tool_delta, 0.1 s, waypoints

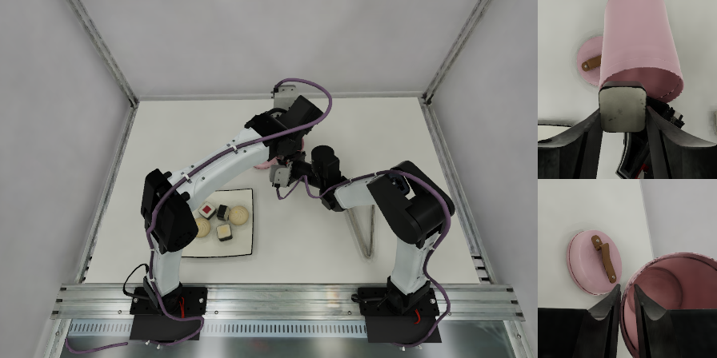R 10 742 505, -83 19 52, 14 -83 53, 11. L 16 645 494, -5 66 75, 100 2 5, 39. Camera 846, -2 87 50, 100 3 0

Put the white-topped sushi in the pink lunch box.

R500500500499499500489 L495508510500500500480
